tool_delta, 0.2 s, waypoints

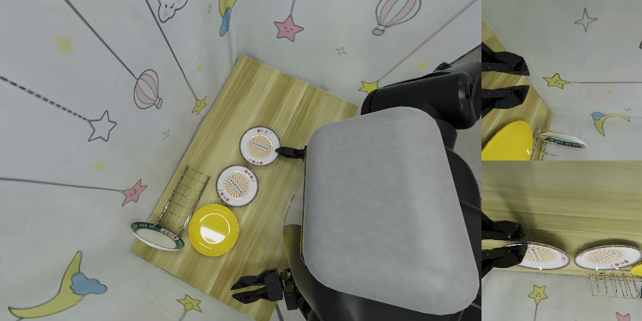R 162 832 197, -80 53 26, -51 -85 16, 5. L -18 769 -315, -95 18 -24, -24 0 97, 17. Camera 862, 0 98 19, 100 0 0

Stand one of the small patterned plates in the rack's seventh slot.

R502502499500500500495 L495482490502499499501
